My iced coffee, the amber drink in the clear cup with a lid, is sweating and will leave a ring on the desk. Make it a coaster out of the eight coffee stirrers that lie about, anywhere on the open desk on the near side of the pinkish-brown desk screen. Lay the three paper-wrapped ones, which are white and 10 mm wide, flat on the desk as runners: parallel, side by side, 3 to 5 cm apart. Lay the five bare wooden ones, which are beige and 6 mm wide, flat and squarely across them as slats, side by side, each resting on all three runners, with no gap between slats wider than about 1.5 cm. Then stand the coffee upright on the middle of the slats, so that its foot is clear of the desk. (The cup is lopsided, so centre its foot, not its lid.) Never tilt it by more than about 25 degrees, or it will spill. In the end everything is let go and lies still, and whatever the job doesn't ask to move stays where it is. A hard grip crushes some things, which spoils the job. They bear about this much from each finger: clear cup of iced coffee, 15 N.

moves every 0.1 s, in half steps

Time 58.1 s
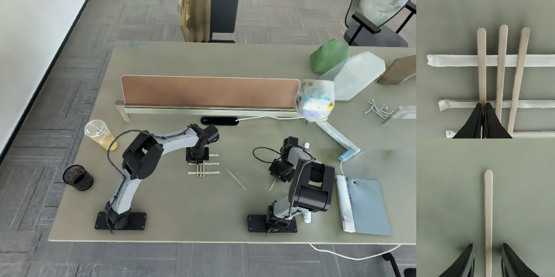C559 R586748345500600501583500444027 L493747363499600498600501502004

R498508494
R498508494
R498508494498500502472 L498500498500500500514
R498508494498500502472 L498500498500500500505
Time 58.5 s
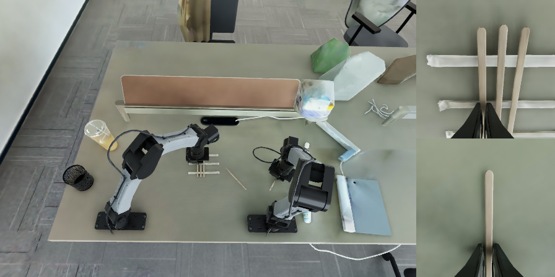C559 R586748345500600501583500444008 L493748363499600498600501502009

R498504492496500500489
R498504492
R498504492
R498504492
R498504494
R496478494 L500478502
R496454494 L500458502502500498500
